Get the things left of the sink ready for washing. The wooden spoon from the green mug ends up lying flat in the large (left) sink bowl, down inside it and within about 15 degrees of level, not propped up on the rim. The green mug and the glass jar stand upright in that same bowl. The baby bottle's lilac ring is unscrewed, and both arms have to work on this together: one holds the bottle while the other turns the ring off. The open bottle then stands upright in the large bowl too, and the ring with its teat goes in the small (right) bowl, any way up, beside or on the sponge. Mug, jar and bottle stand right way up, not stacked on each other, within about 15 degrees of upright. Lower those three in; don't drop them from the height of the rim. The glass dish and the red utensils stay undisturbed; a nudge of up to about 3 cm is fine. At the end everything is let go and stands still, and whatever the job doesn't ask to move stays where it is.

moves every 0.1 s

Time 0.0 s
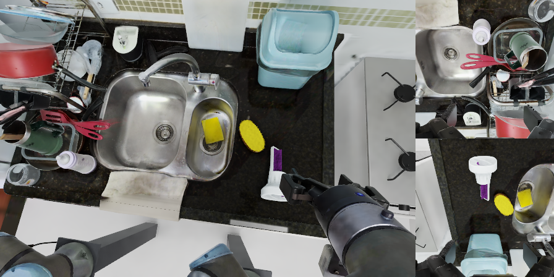C575 R547617263507589546401500515088 L366617289505589546401499514088

L492514498498500501500
L474544493493500502500
L458571486488500502500
L461566484489500500500
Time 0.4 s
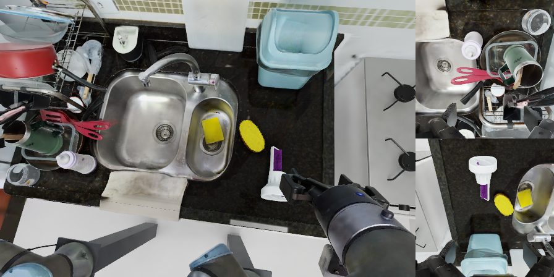C575 R547617263507589546401500515088 L358630286504592539401498514088

L479535490494500500500
L495509497
hold
hold
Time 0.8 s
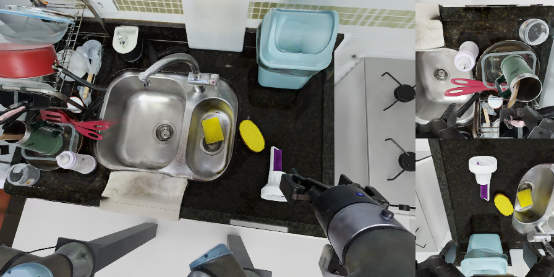C575 R547617263507589546401500515088 L353639284504594534401499514088

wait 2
L492513503498499501500
L473546507492499503500
L446590504485499505500
L425623489479499505500
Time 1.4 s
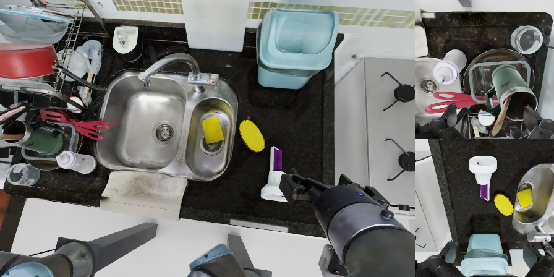C575 R547617263507589546401500515088 L341659285499597523401496513088

L447586486485499503500
L450584472485499500500
L457576464487500498500
L455580457486499497500
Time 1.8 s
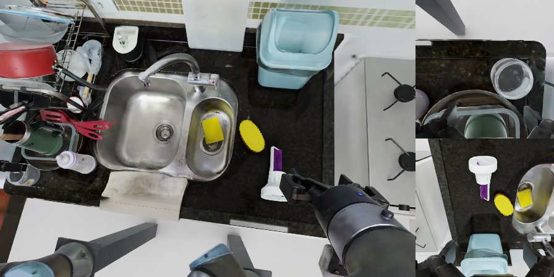C575 R547617263507589546401500515088 L322692274499600503401499512088

L481536477494500498500
L496510493
L501501500
hold
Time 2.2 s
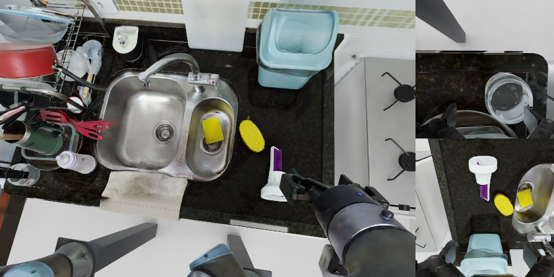C575 R547617263507589546401500515088 L319697271500600500401500512088

hold
L499505500500500500460
L498511499500500500460
L498515499500500500460
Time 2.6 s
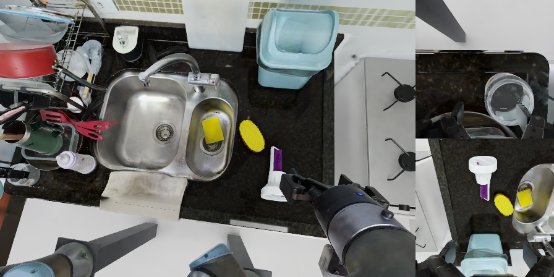C575 R547617263507589546401500515088 L318700271500600500401500512064

L498516498500500500462
L499515499500500500478
L499516499500500500487
L499512500
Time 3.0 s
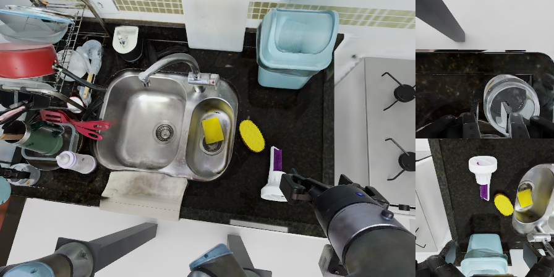C575 R547617263507589546401500515088 L318705271500600500401500512034

L499509499
L500504499499500500466
L500502499499500500466
L500501500500500500466
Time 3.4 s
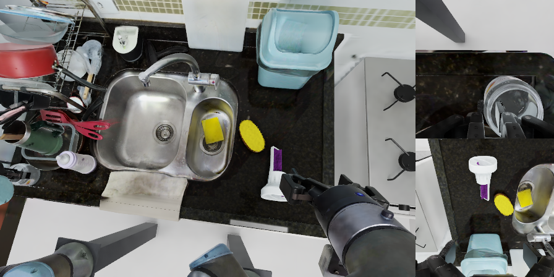C575 R547617263507589546401500515088 L318707271500600500401500512013

L499500500500500500481
L500500499500500500493
L500501499499500500493
L500495499500500500493
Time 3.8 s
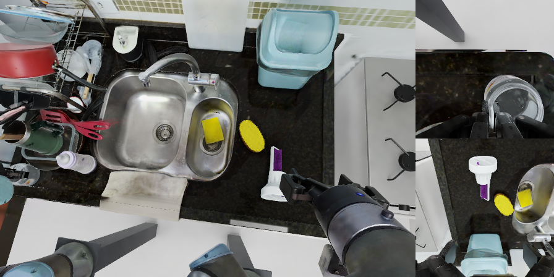C575 R547617263507589546401500515088 L318706271500600500401500512007

L500489499
L500489499
L499489498
L499488497
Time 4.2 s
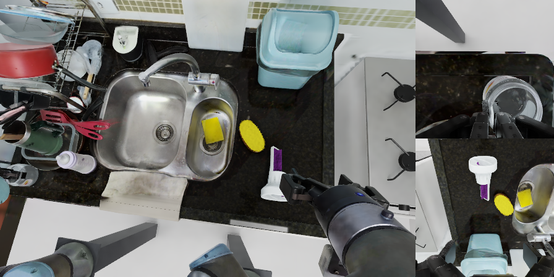C575 R547617263507589546401500515088 L318703270500600500401500512006

L499484494
L499484494
L498484493
L498484494
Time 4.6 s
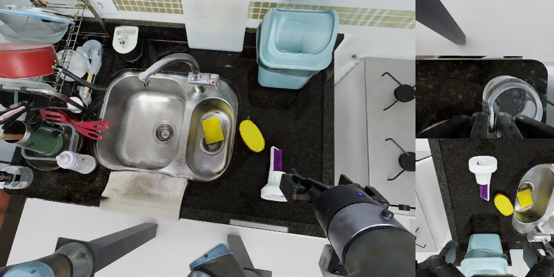C575 R547617263507589546401500515088 L318698268500600500401500512006

L499490496
L500495499
hold
hold
L508489503501500499494
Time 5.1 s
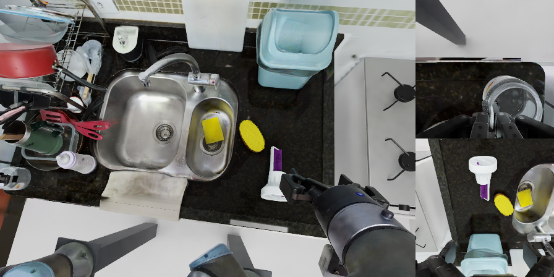C575 R547617263507589546401500515088 L318696266500600500401500512006

L528464506504499495494
L554433505507498491494
L569414496508497487494
L567418484507497487494
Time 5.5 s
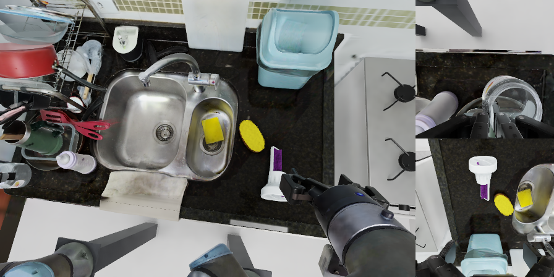C575 R547617263507589546401500515088 L336673266512599507401511510006

L548441482504498490494
L523472489502499495494
L506492497
hold
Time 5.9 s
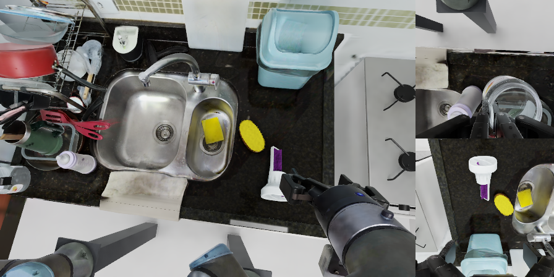C575 R547617263507589546401500515088 L345662263518598510402517509006

hold
hold
L506497508500501500494
L524489530500503497494
L551480560499506494494
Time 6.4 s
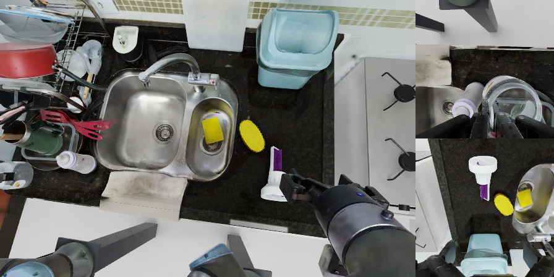C575 R547617263507589546401500515088 L350660269520597510402519511006

L580474583498508490494
L604476591496509489494
L620482587495509488494
L624491572494509490494
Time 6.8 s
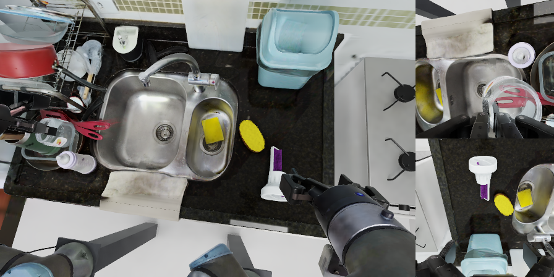C575 R547617263507589546401500515088 L387652300534594502408533521006

L610497552494508492494
L575500530496505495494
L535501513498502498494
L509500503
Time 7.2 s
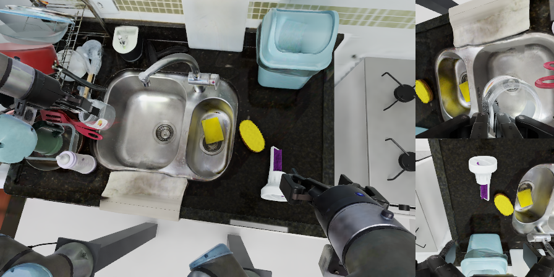C575 R547617263507589546401500515088 L412652311539592496411539524006

hold
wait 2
L501507505500499501494
L505528516499498504494
L511558530497496510494
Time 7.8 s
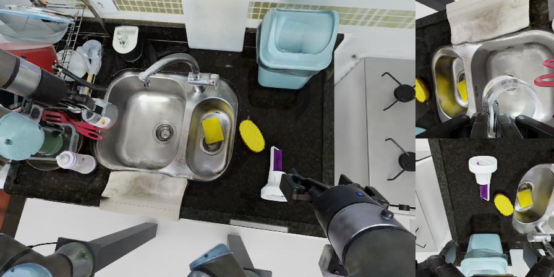C575 R547617263507589546401500515088 L412655313538592496410538523006

L516589540496494515494
L519611544497493519494
L519627542499492520494
L517637534500492522494
